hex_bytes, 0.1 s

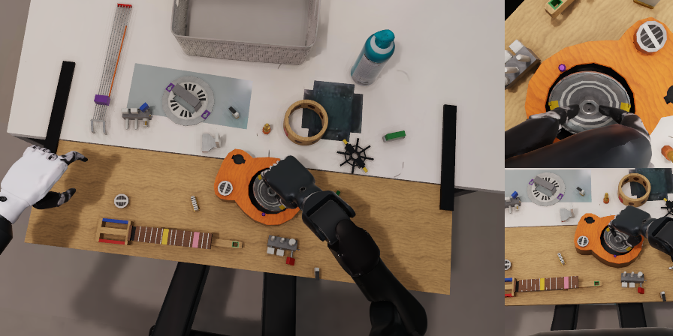R 48 988 151, -23 96 -14, -60 -2 80, 22, tips -17 95 167, -16 142 177, -33 104 137, -39 104 115, -53 104 115. L -347 863 159, 52 85 -2, 45 -26 85, 60, tips 41 96 150, 42 176 145, 50 116 106, 63 116 91, 86 113 82. Camera 1038, 0 98 20, 100 0 0

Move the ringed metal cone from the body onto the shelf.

8168017B5800800800FFF800800800800800800800800800800800800800800800800800800800800800000800800800800800800800800800800800800800800800
